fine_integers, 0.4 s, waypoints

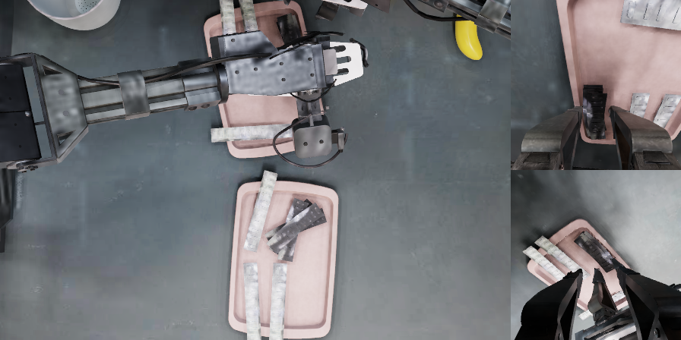R 243 -46 116, -1 0 -100, -45 -89 1, 35. L 189 -38 31, 26 4 -96, -19 98 -1, 29. Camera -8 -11 854, 5 3 -100, 2 -100 -3
24335,-4628,11595,30511,-7217,-91,3460,18902,-3830,3137,-2736,28630,199,2858

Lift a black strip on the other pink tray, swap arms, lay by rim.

24321,-4622,11593,30489,-7233,-81,3386,17113,-3818,6180,-2689,28640,194,2724
